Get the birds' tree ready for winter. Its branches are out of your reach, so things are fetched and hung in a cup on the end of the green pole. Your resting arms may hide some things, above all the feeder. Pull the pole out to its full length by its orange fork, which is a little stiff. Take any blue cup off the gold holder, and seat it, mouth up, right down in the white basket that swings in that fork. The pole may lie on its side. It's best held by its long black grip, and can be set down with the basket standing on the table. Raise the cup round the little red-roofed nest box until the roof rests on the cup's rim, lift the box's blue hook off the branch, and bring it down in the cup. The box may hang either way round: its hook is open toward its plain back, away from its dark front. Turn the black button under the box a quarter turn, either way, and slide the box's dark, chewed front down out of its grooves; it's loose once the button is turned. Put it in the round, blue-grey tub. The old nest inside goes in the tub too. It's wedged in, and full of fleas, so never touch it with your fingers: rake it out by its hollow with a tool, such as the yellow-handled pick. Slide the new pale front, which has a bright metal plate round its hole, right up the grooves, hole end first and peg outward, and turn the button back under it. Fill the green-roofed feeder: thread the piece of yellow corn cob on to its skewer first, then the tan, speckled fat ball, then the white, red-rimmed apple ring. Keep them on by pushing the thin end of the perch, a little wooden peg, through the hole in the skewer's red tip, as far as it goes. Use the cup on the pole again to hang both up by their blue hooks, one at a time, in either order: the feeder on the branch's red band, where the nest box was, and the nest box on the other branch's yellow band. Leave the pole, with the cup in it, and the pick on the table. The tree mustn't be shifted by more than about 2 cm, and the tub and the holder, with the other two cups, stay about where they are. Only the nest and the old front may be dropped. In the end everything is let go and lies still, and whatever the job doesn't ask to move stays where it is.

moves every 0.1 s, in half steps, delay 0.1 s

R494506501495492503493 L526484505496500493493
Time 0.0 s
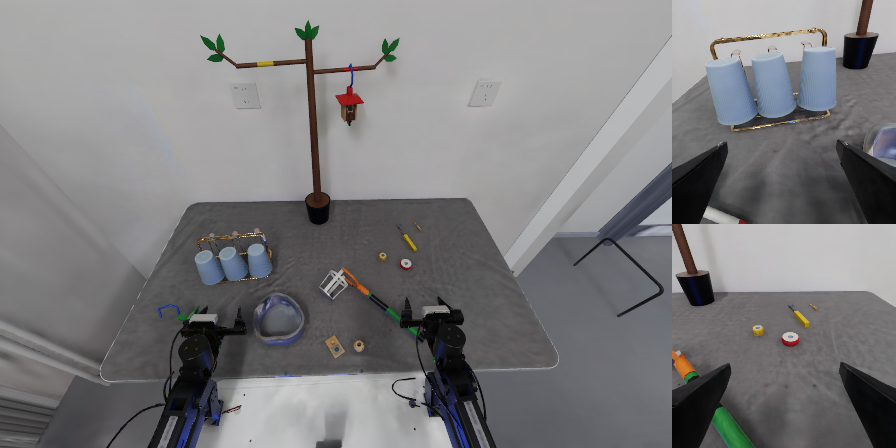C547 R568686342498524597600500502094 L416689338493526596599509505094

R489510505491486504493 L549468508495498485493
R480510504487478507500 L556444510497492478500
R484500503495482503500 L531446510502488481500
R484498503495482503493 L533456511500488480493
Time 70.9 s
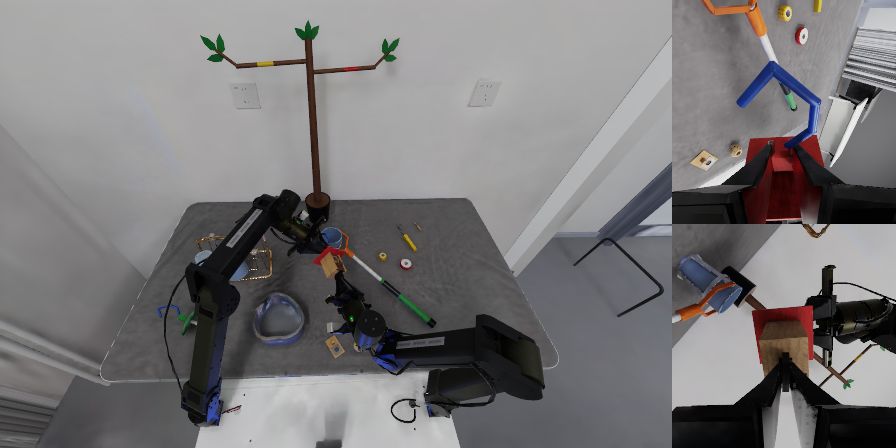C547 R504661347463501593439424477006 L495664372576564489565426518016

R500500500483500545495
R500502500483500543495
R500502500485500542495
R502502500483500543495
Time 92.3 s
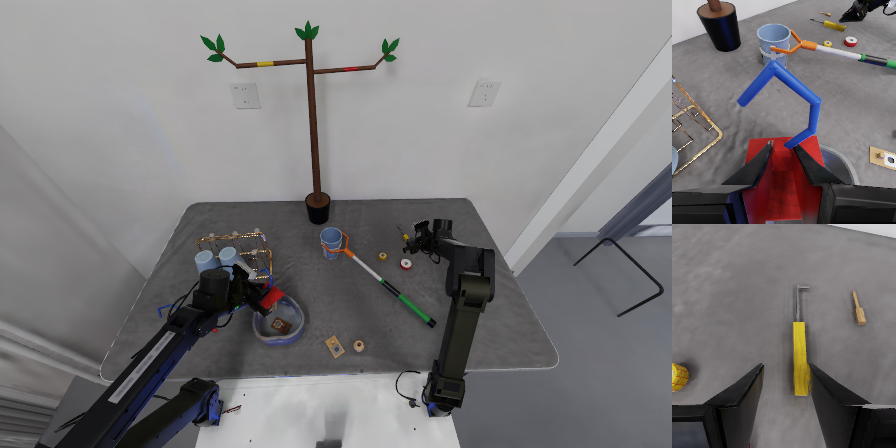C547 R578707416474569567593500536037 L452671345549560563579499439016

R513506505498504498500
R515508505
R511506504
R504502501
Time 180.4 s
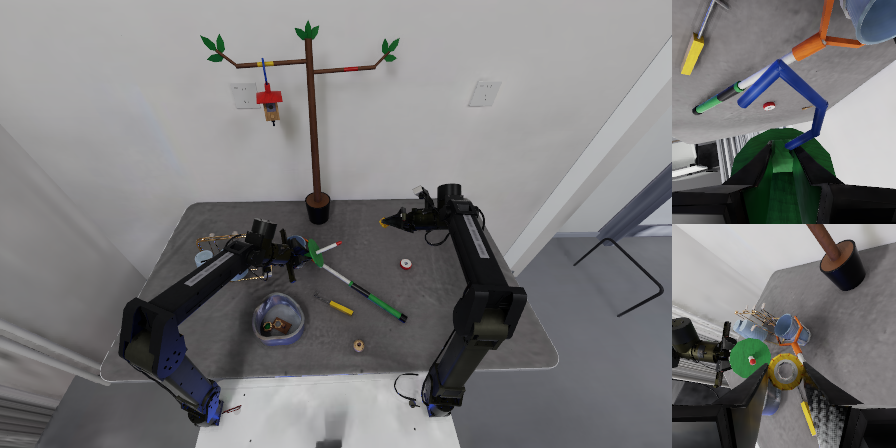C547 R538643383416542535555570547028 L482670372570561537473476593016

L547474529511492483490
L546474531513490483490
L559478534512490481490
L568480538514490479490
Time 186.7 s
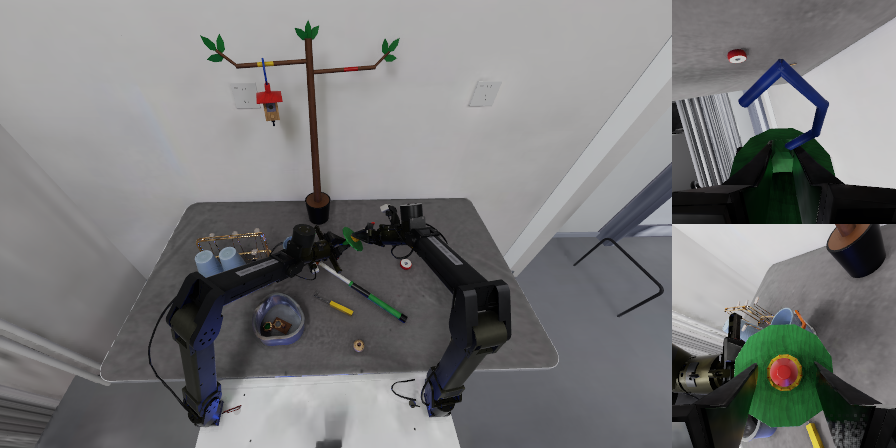C547 R518660384417542536555570545049 L511669384578536551455476586016

hold
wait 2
R524488489
R551476479
R543478482
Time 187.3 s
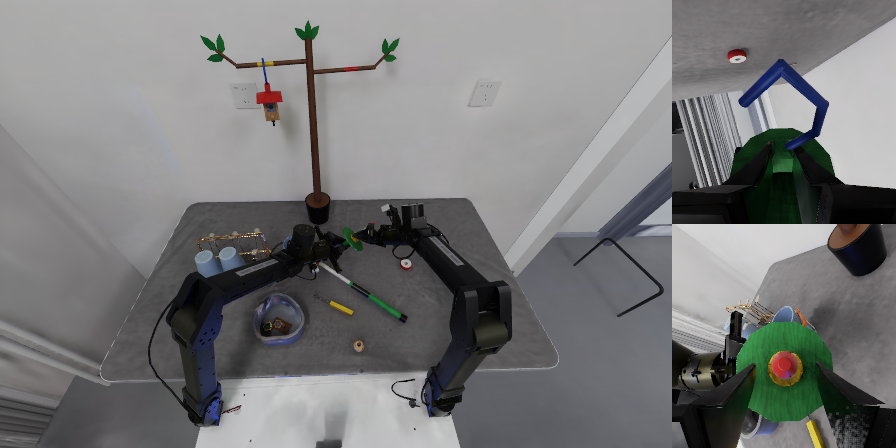C547 R520659383417542536555570545050 L511669384578536551455476586016

R539482473503498497500
R546488459503496495500
R535510445506492489500
R509540439508486482500
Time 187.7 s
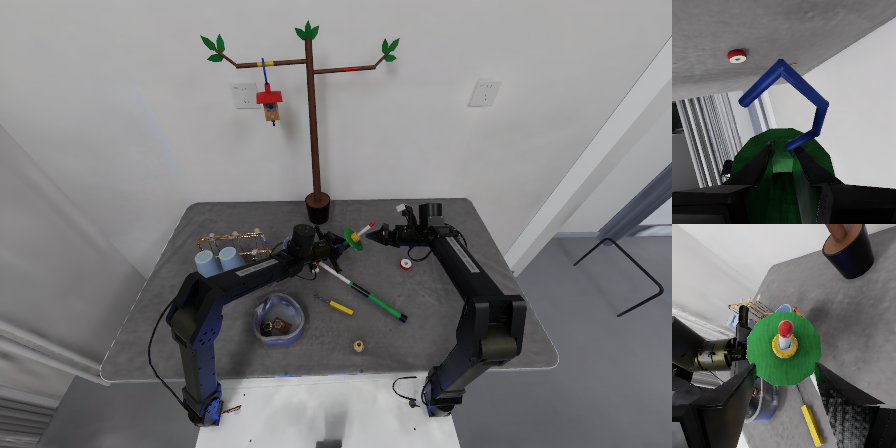C547 R529655378417543537556568547050 L511669384578536551455476586016

R494558434510484479500
R497538460507490484500
R498534462509492484500
R498542453510490481500
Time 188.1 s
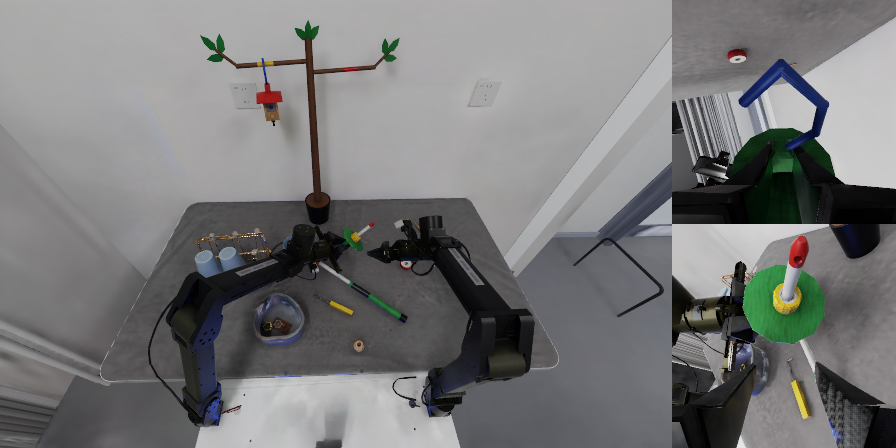C547 R529663367419549532558560555050 L511669384578536551455476586016

R497552441512486479500
R500534463509490486500
R498536462509490484505
R498544451510490481505
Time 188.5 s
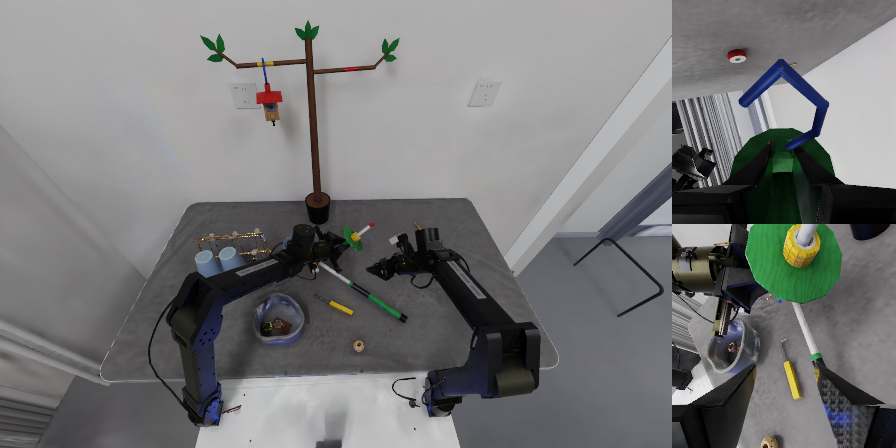C547 R528670359422556529560550563051 L511669384578536551455476586016

R495554440512488479500
R498534464509492486500
R499532466509490486500
R498540455511488483500
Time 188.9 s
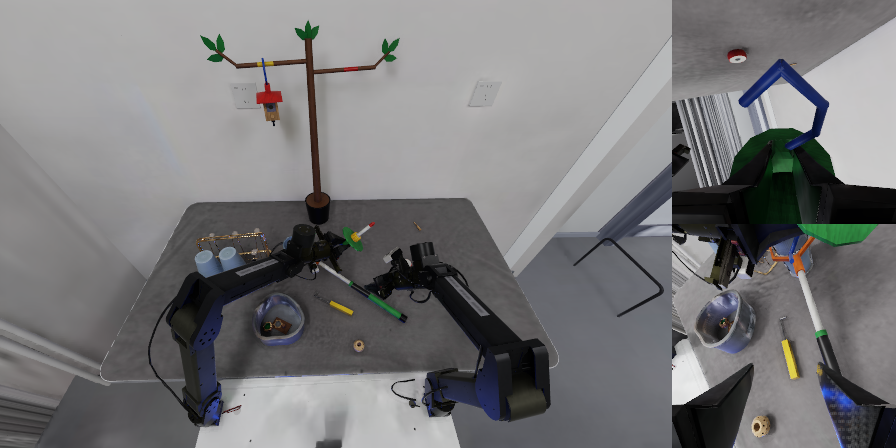C547 R527677350426562527560541569054 L511669384578536551455476586016

R497552439512486479500
R498534464509492486500
R499532466509492486500
R499540457512490481500
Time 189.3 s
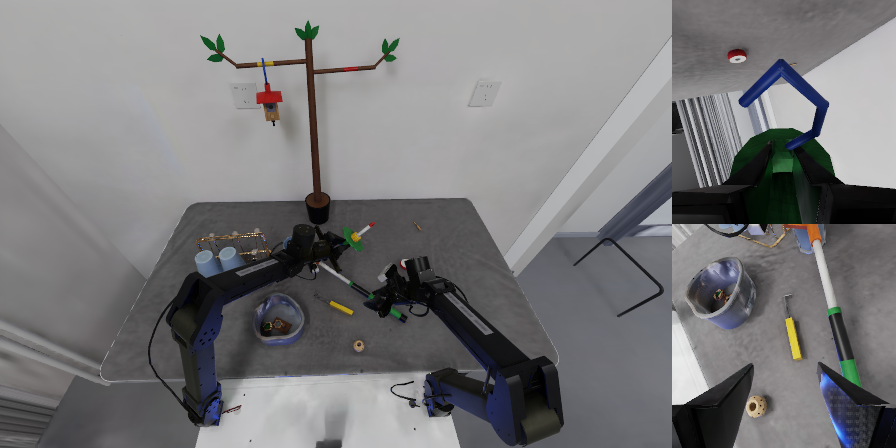C547 R527684341431567526558530576054 L511669384578536551455476586016

R497552441512488479500
R501534465509494486500
R501532467509494486500
R499538457513490483500
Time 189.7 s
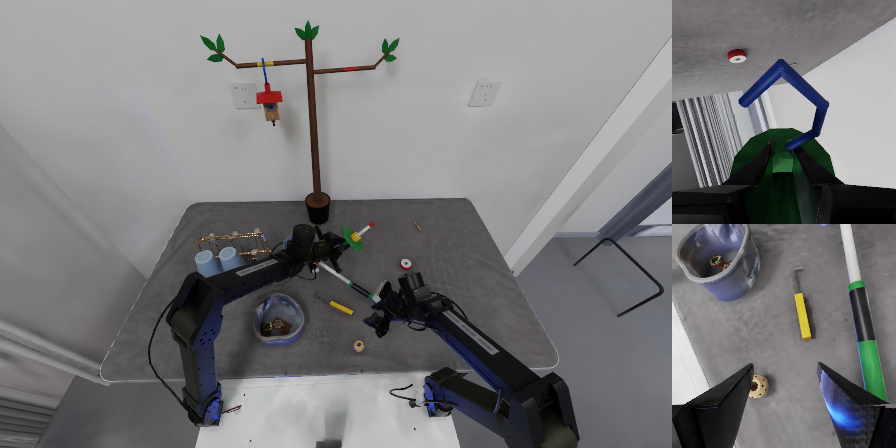C547 R526692332436573525555520581054 L512669384578536551455476586016

R499548447510488481500
R501534467507494486500
R501526475508496488500
R499522476508498490500
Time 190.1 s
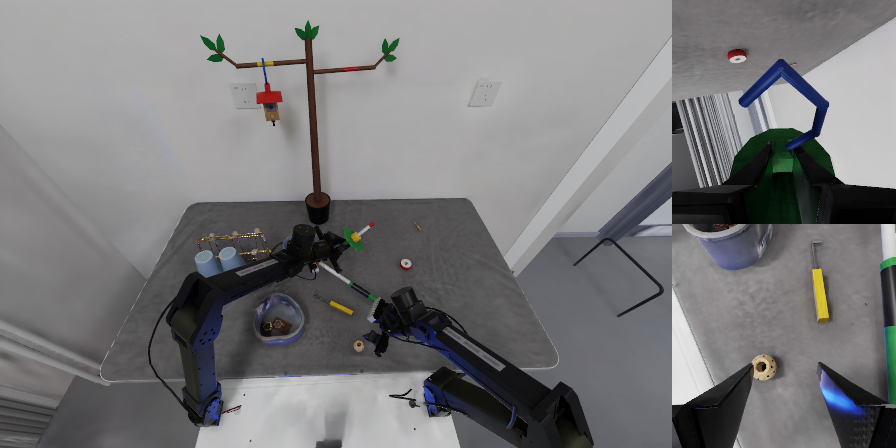C547 R526699324442578525549509587054 L512669384578536551455476586016

R501524475506498490500
R500520482505500493500
R501516485505500495500
R501512487505500495500
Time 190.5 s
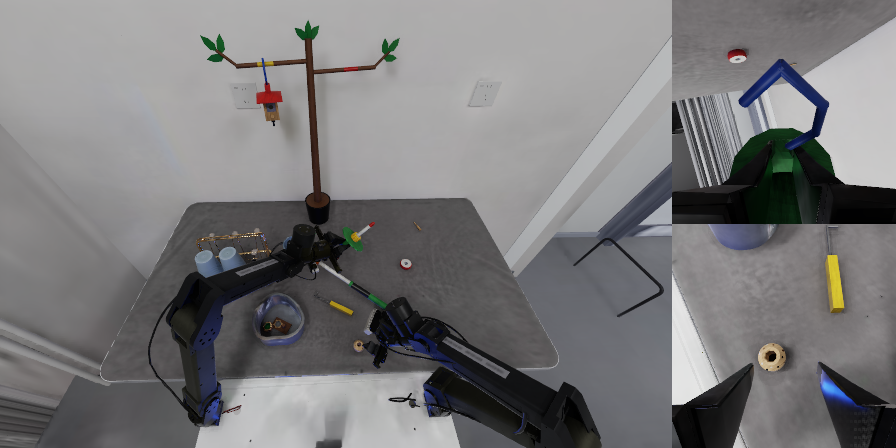C547 R525703319446580525546503588054 L512669384578536551455476586016

R502510489
R500510492503500495500
R500510492
R500510492503500497500
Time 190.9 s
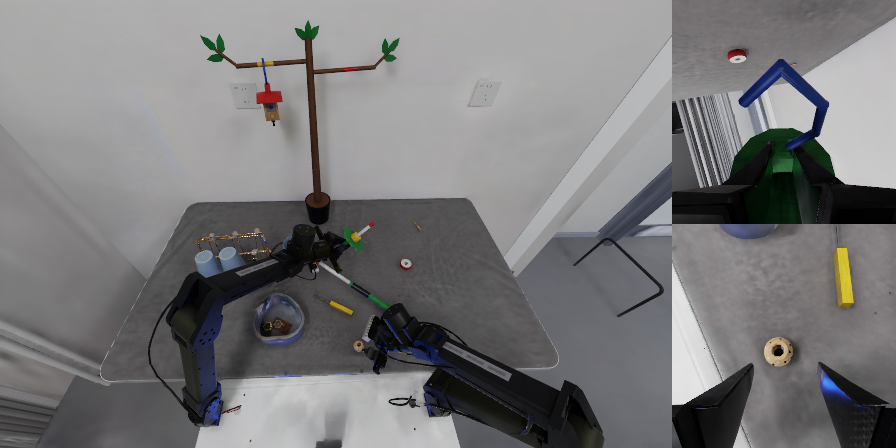C547 R525705317448581526545500589054 L512669384578536551455476586016

R503506493
R502502500
hold
hold
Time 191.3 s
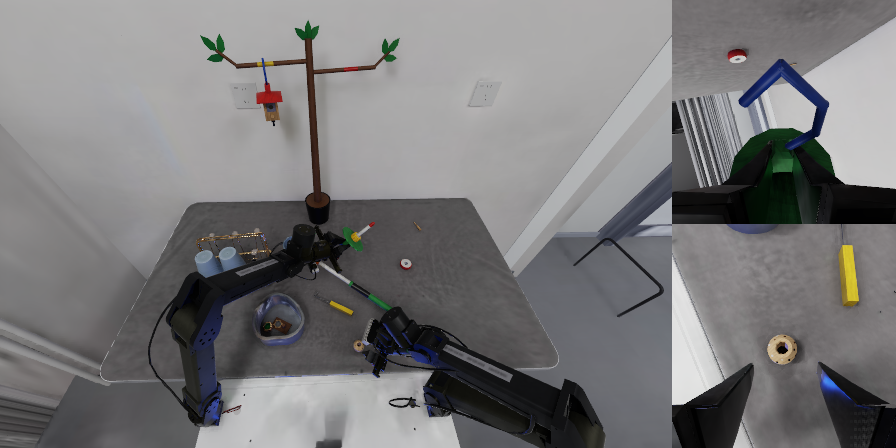C547 R525706315448581527544498590054 L512669384578536551455476586016

hold
R491516504
R481526508
R477528509
R483514508
R487510507
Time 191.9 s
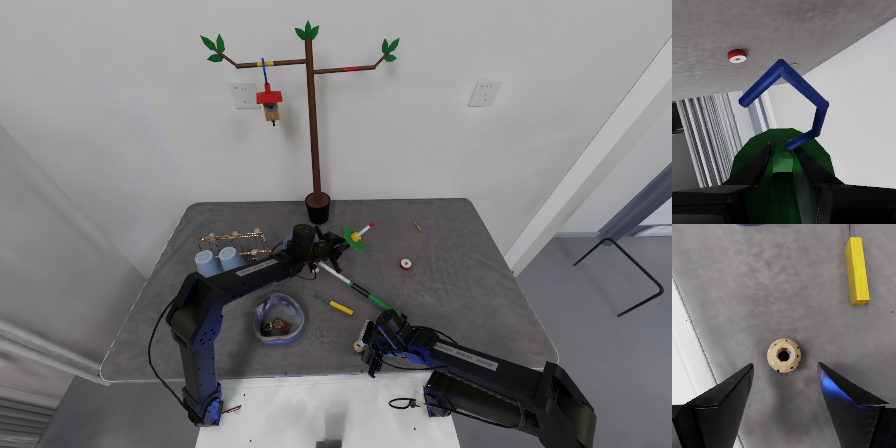C547 R522710316449582526544499590054 L512669384578536551455476586016

R487512507
R489514505
R489512505
R489510505
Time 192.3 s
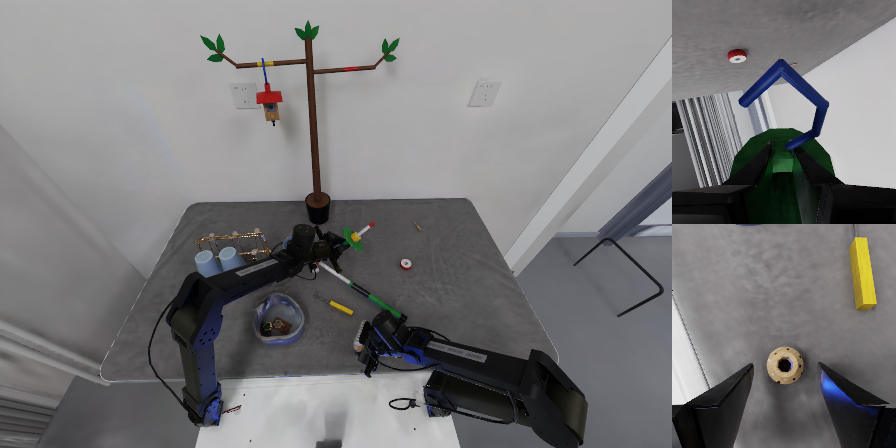C547 R520713317449582527544498590054 L512669384578536551455476586016

R491512504
R491512506
R495508503
R497502503500502500460
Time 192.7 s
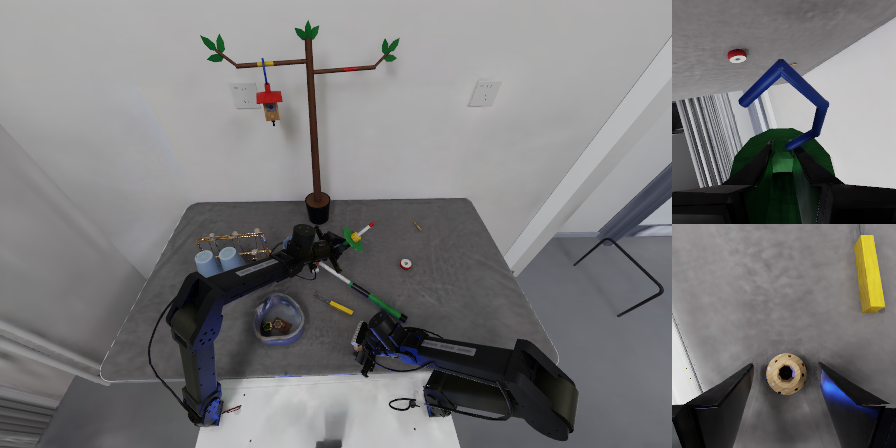C547 R519715318449582527545498590054 L512669384578536551455476586016

R498500500500502500460
R500500500500500500460
R500498502500500500468
R500498500500500500468
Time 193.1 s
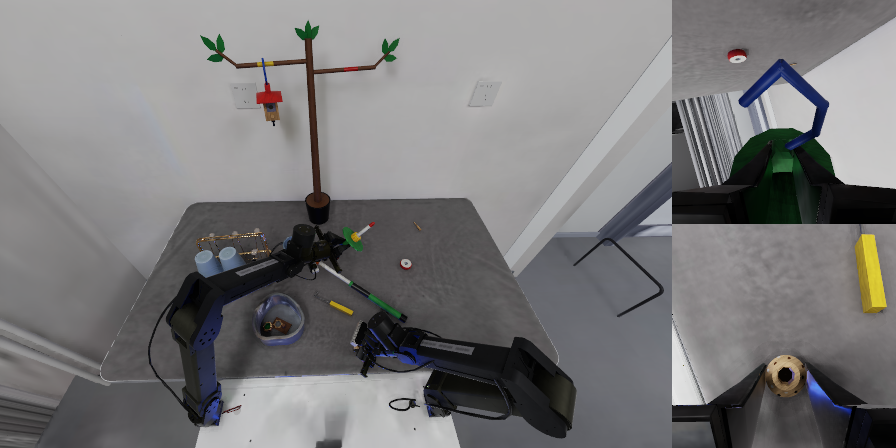C547 R518715318449582527545498589032 L512669384578536551455476586016

R500498500500500500468
hold
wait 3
R501470504
R501438506498502502490
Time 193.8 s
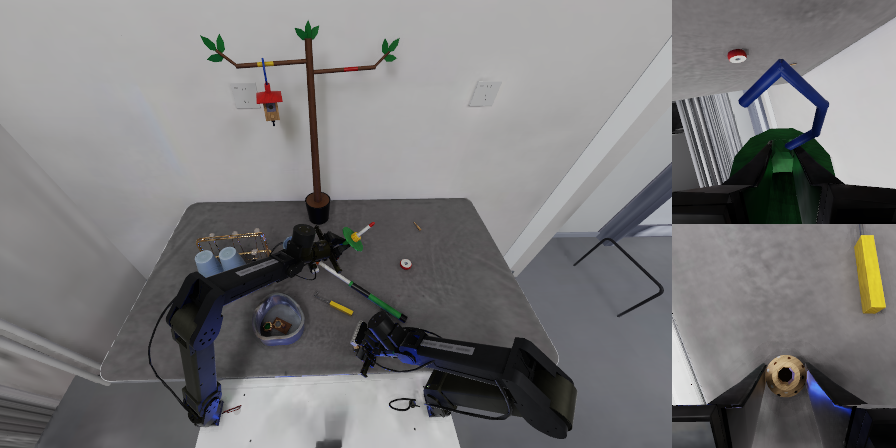C547 R518714318449582527545498589032 L512669384578536551455476586016

R512420534492508512490
R526424554485512518490
R531424569483514524490
R528422570484512528490
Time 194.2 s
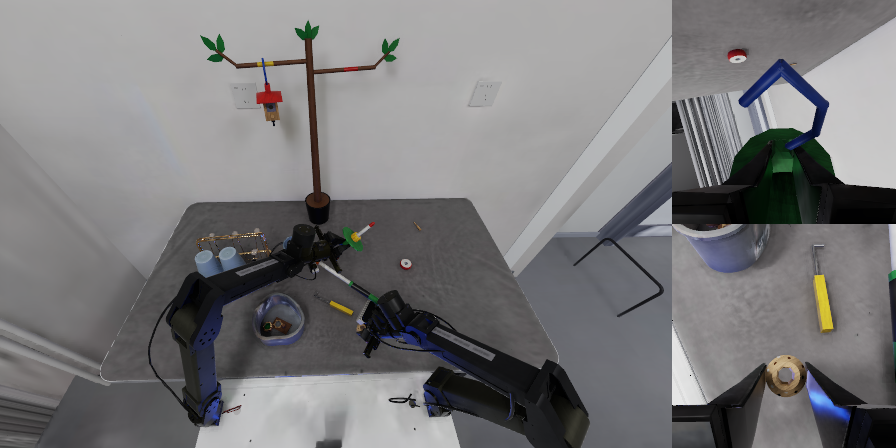C547 R521699327444578529553507585032 L512669384578536551455476586016

R526422570484512528490
R524420571484512528490
R522418571482512529490
R522418571482512531490
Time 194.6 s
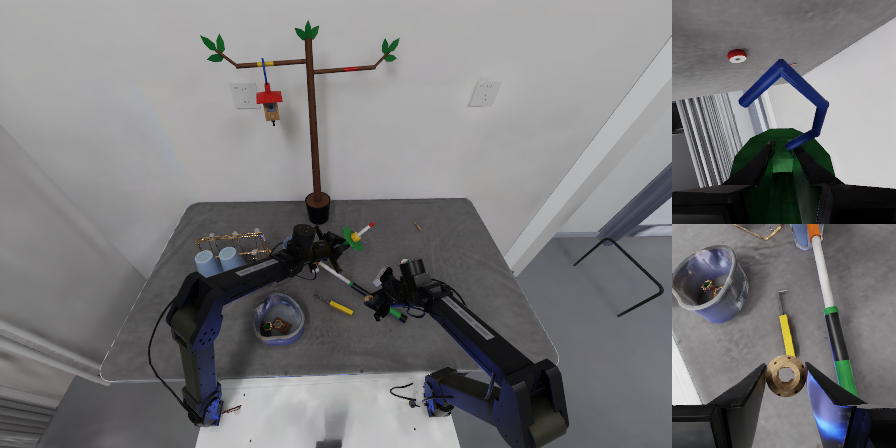C547 R527683343434570529559524577032 L512669384578536551455476586016

R524418571482512531490
R524418573482514531490
R524418573482516531490
R524418573480516531490
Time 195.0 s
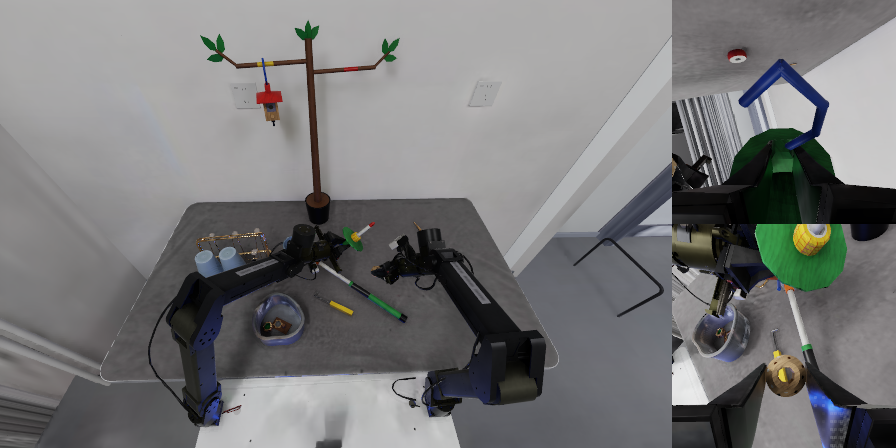C547 R532668359426560530561542567032 L512669384578536551455476586016

R524418573481516533490
R522418573481516533490
R523418575481516533490
R525418576478516531490
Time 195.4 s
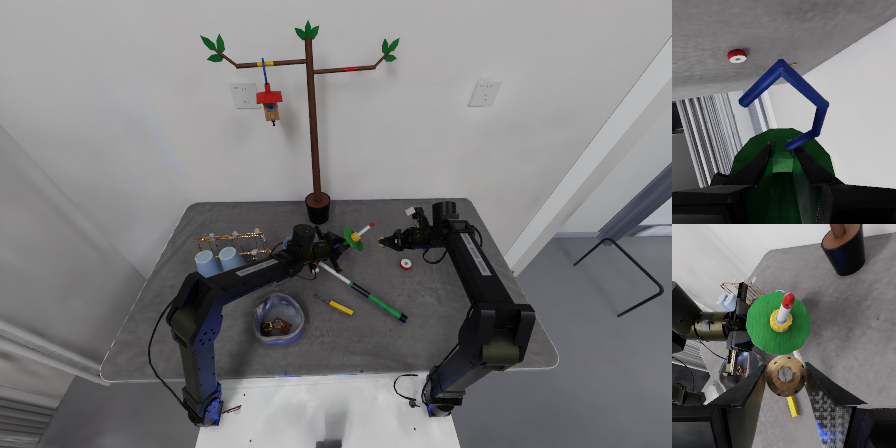C547 R537651375419548535559559555032 L512669384578536551455476586016

R514452544484510522490
R503486512490504510490
R498502498495500505490
hold
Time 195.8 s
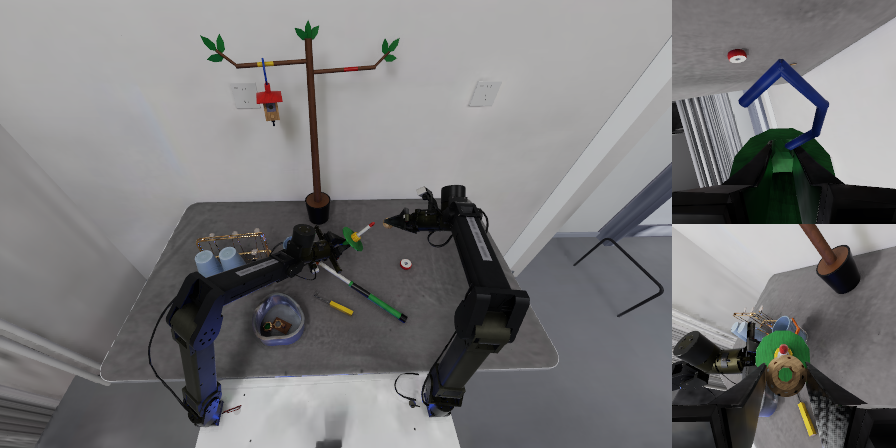C547 R540643383417542537556569547032 L512669384578536551455476586016

hold
hold
hold
hold
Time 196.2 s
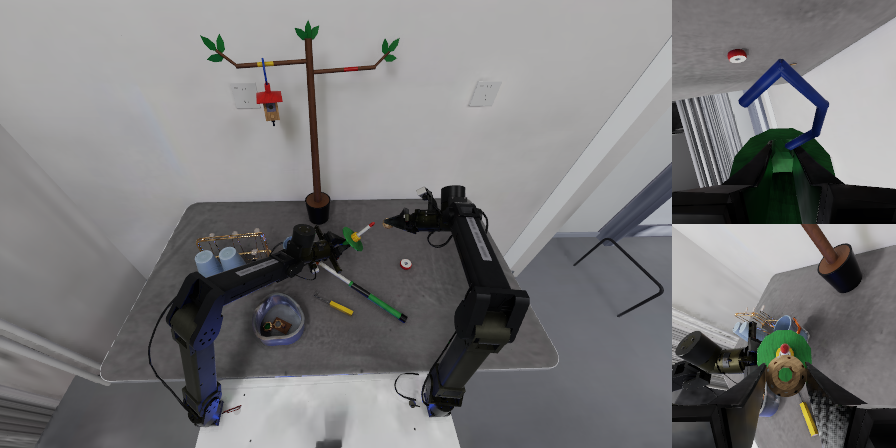C547 R540643383417541537555570547032 L512669384578536551455476586016

hold
hold
R488500513
R479498525
R474498532
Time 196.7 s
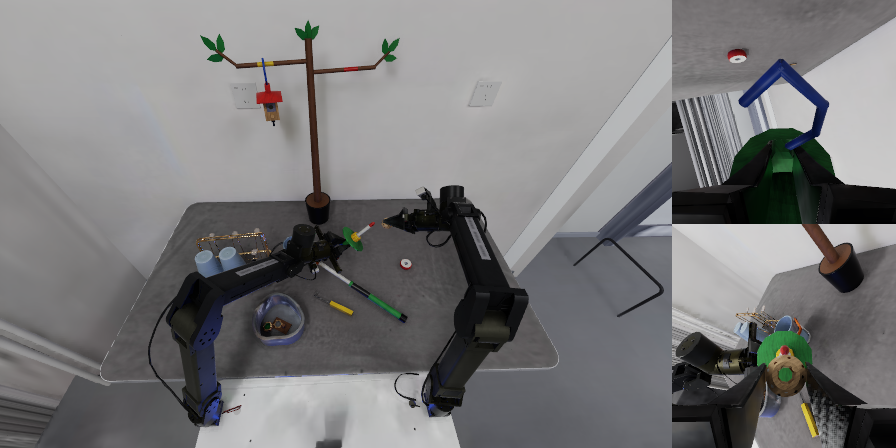C547 R539644384416540536554570546032 L512669384578536551455476586016

R477498534500500498490
R480506521
R481512508
R484516500
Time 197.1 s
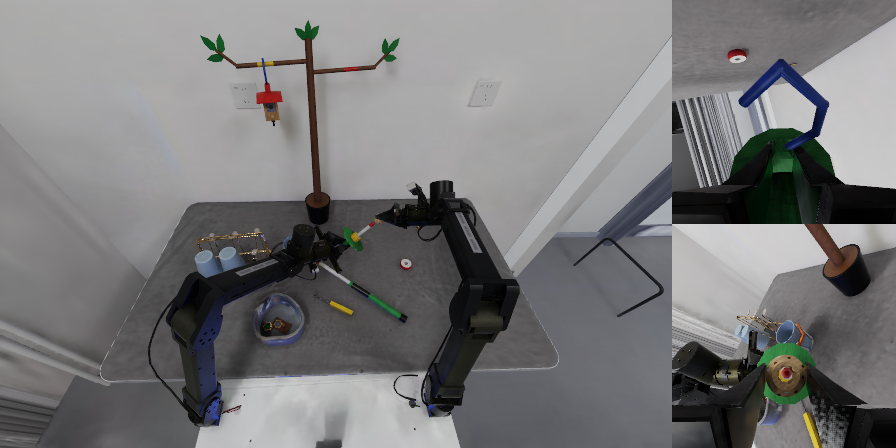C547 R534644388415540534553571547032 L512669384578536551455476586016

R484516500
R477520499
R471526496
R471528496
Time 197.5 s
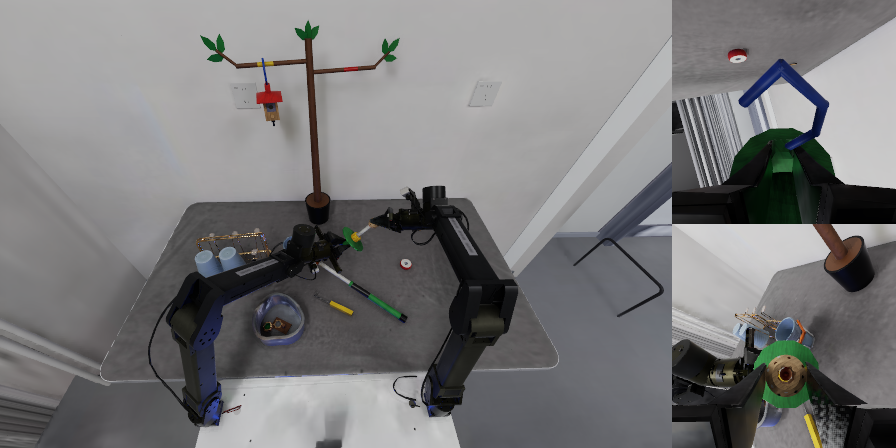C547 R529648387415541534553571546032 L512669384579536550456476586016

R475522497
R480516500
R490508502
R492506502
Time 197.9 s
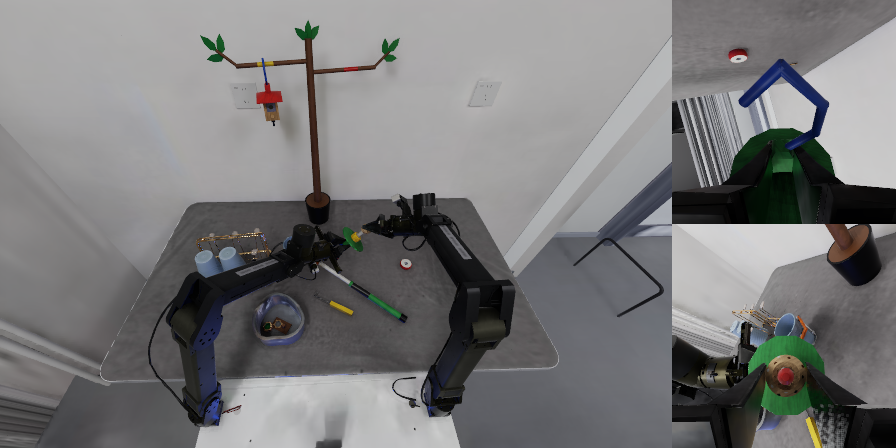C547 R524653386415541534553571546032 L512669383579536550456476586016

R492508502
R490510500
R490508500
R490508502
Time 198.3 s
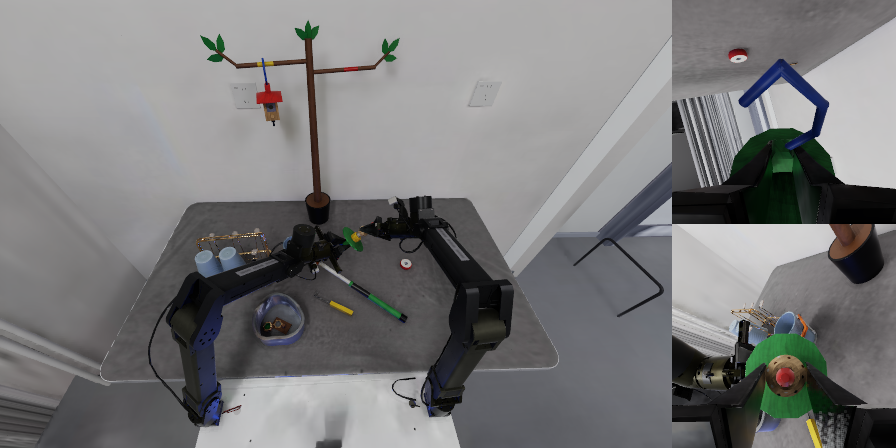C547 R522655385415541534553571546032 L512669383579536550456476586016

R490508502
R494506501
hold
hold
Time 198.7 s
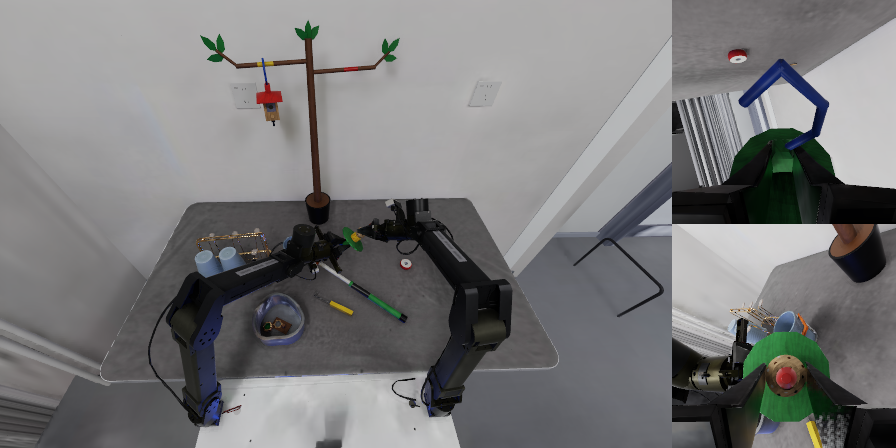C547 R521656385416541535553571546032 L512669384578536550456476586016

hold
hold
hold
hold
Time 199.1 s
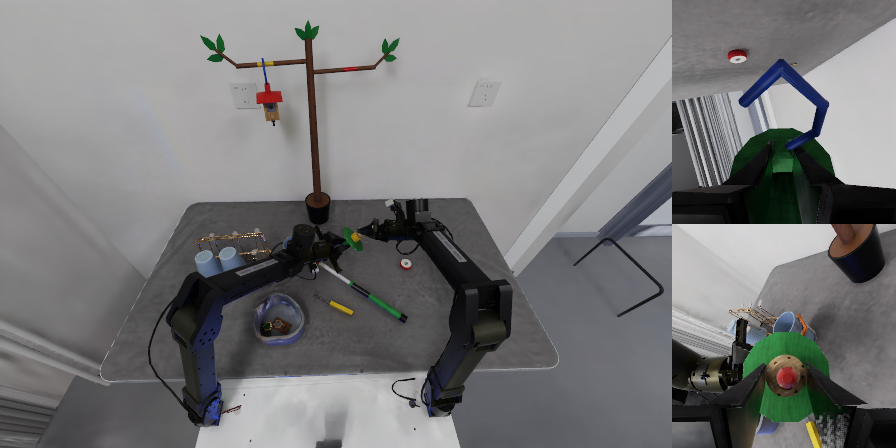C547 R521656385416541535554570546032 L511669384578536551456476586016

hold
R500498502500502500520
R500498502500502500520
R500500500500500500518
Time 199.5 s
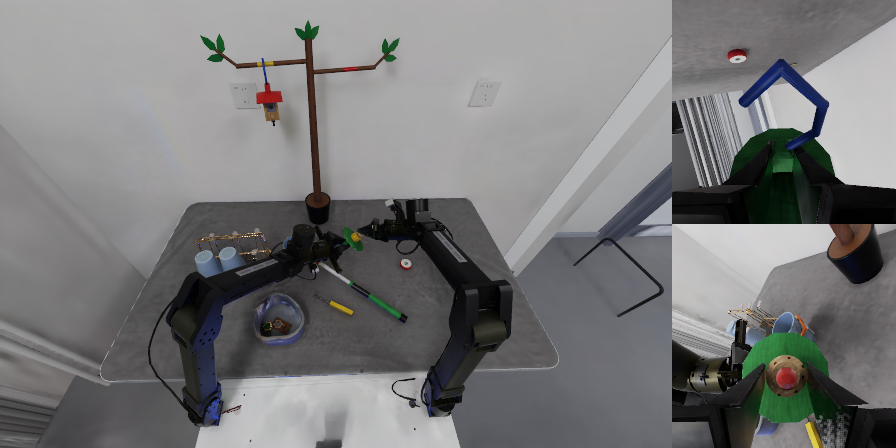C547 R521656385416541536554570546041 L512669384578536551456476586016

hold
hold
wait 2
R526488490
R551476479
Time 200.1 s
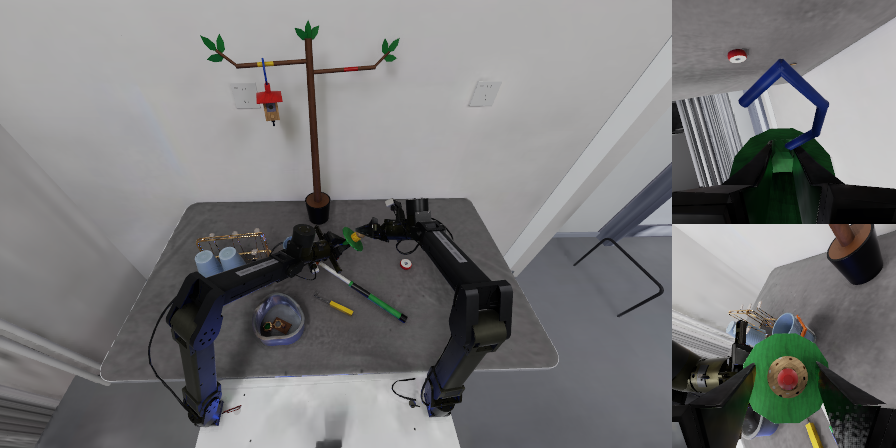C547 R521656385416542536554570546051 L512669384578536551456476586016

R541476483
R543480480502500498500
R555488478501500496500
R545488482
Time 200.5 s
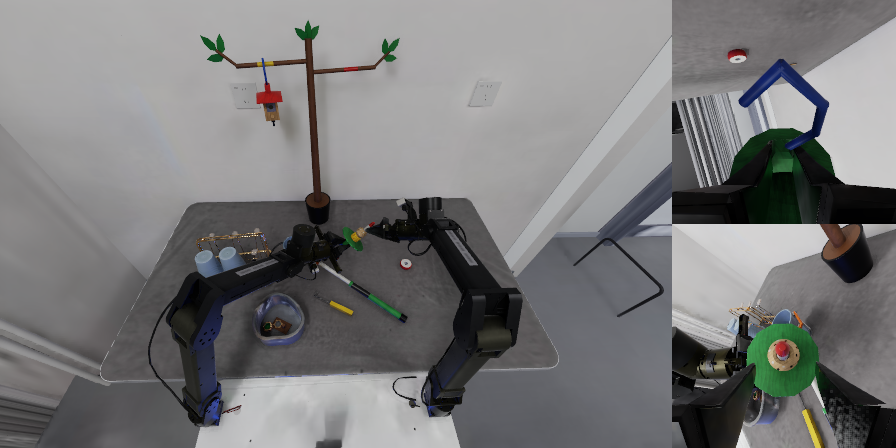C547 R530653382417543536556570545051 L512669384578536551456476586016

R534518495501506487505
R531546503499510478505
R534552507499512476500
R539556510501514475506
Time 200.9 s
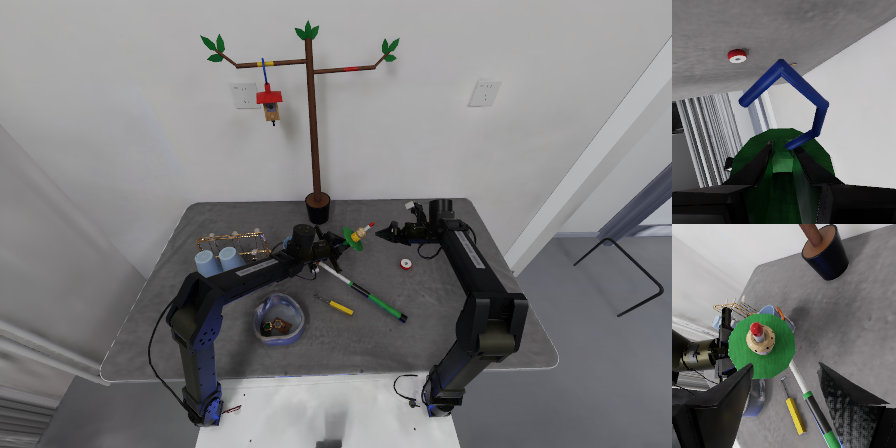C547 R537657381423550540564564543055 L512669384578536551456476586016

R543560511500516473505
R539552512501514477500
R539550512503514475505
R542556513502516473505
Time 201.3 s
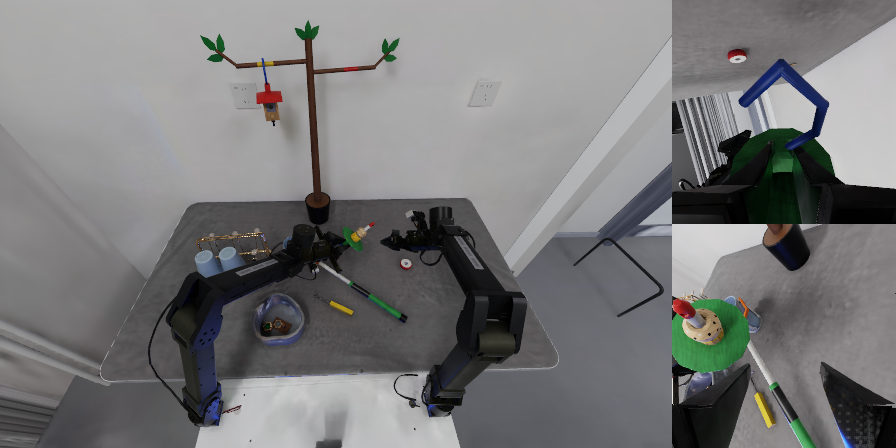C547 R544668382435561545576554536060 L512669384578536551456476586016

R537550512503514475500
R540550514503514475505
R542556515502516473505
R540550514503514475500
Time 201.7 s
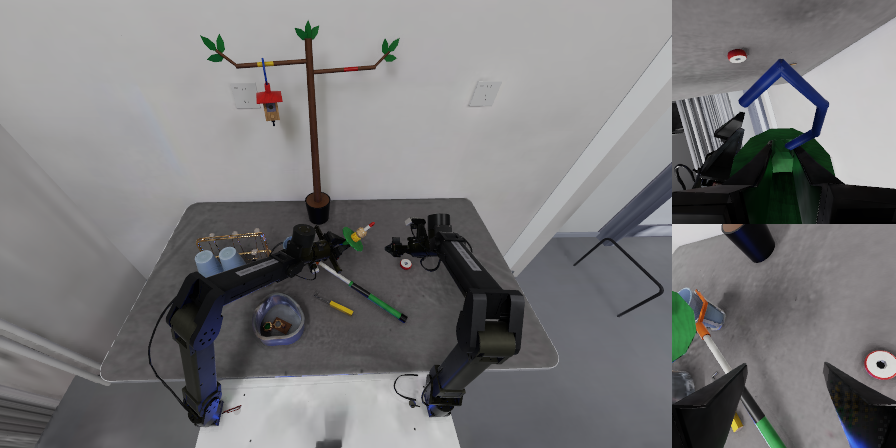C547 R551678384450570550587541529066 L512669384578536551456476586016

R540552514503516475500
R542554515502516473500
R538550514501514477500
R540550514501514477505
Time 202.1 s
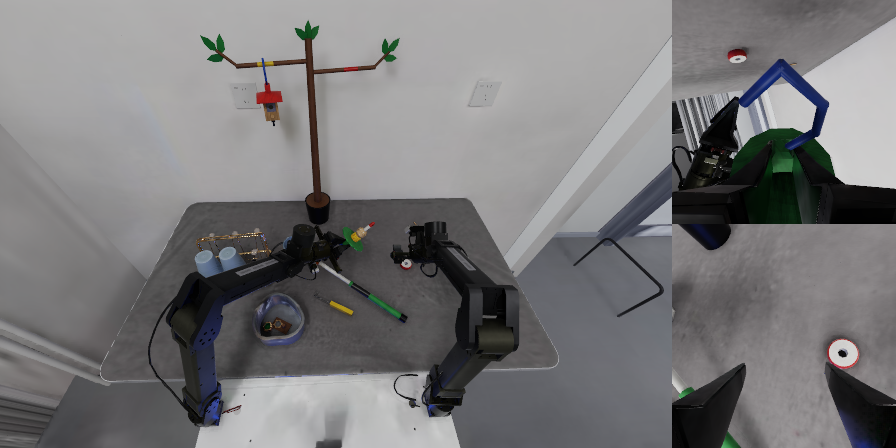C547 R558689385467577554594526520068 L512669384578536551456476586016

R540550514503514475505
R537548512503514475500
R523526509503510485500
R519520510504508489500
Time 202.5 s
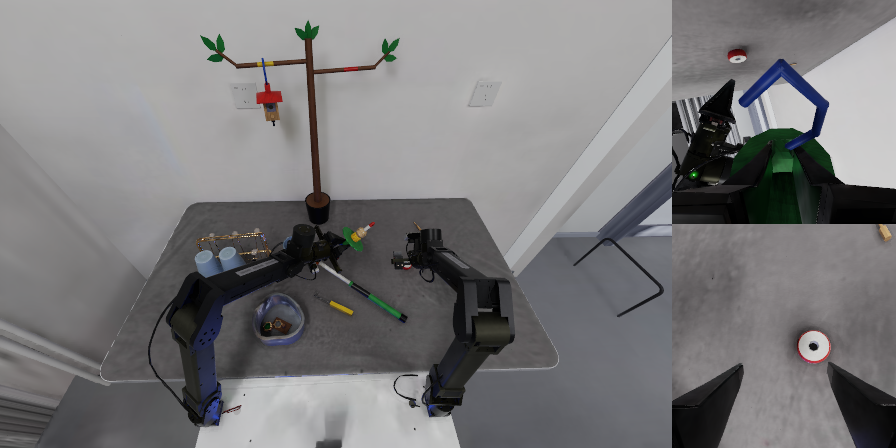C547 R565698386482581556598512513072 L512669384578536551456476586016

R519520510502508489500
R520526506499508488500
R515520505500508490500
R513514505502506491500
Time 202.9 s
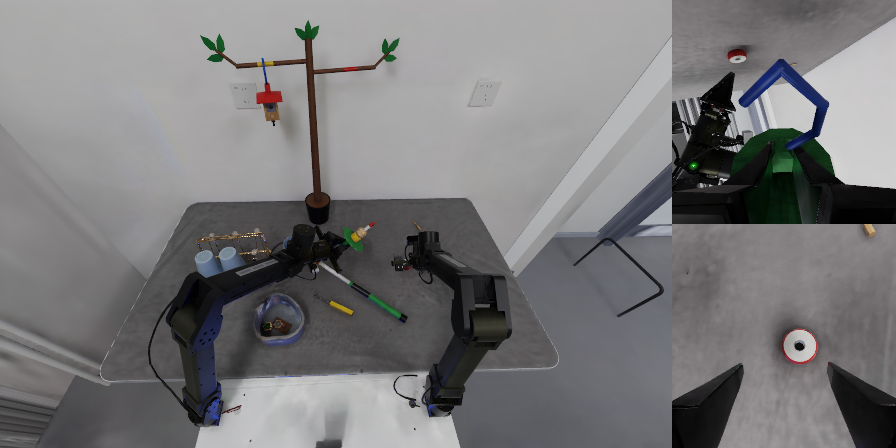C547 R568702387490582556599505509072 L512669384578536551456476586016

R511512506503504493500
R511512506501504494500
R511514506501504494500
R511514504501506494500
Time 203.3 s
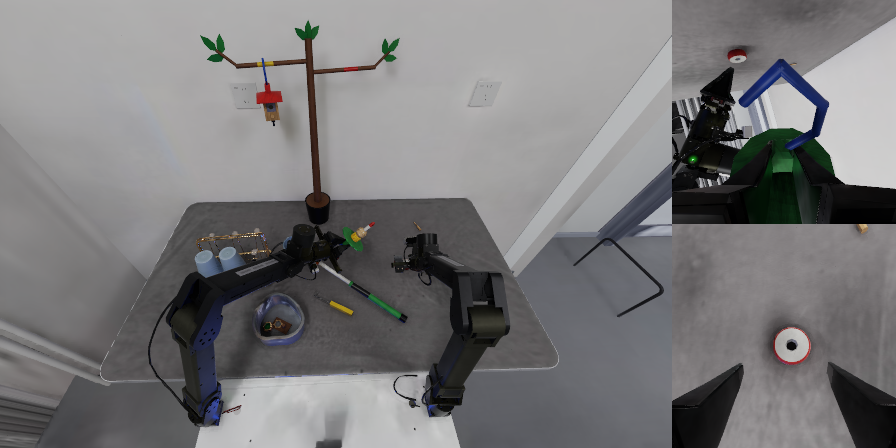C547 R570705388495582557600501507072 L512669384578536551456476586016

R507508505501504496500
R505502503
hold
hold
